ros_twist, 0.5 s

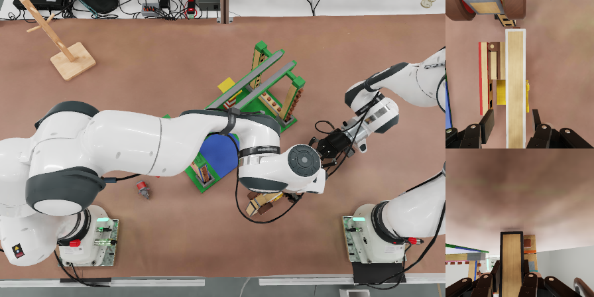R 214 -299 56, -51 76 -41, -83 -55 1, 32. L 103 -168 160, 4 -6 -100, -83 -56 0, 51. Camera -87 15 1036, 35 1 -94, -1 -100 -1

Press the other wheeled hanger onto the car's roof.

right_twist: {linear: {x: -0.001, y: 0.001, z: 0.001}, angular: {x: 0.00, y: 0.00, z: 0.00}}
right_gripper: {position: 0.000}
left_twist: {linear: {x: 0.000, y: -0.002, z: 0.000}, angular: {x: 0.00, y: 0.00, z: 0.00}}
left_gripper: {position: 0.051}
